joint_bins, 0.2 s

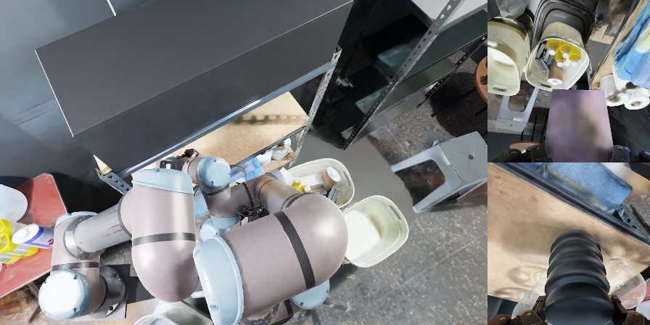R joints 109 -79 142 -185 -67 -30, 374 76 102, 35 54 -77, -84 54 0, 72. L joints 4 -43 131 -221 -63 -26, 294 -238 -22, 50 -58 -64, 75 66 0, 55. Camera 14 -145 1057, 36 -2 -93, -5 -100 0

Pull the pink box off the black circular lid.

128 128 128 128 128 128 93 128 128 128 128 128 128 44
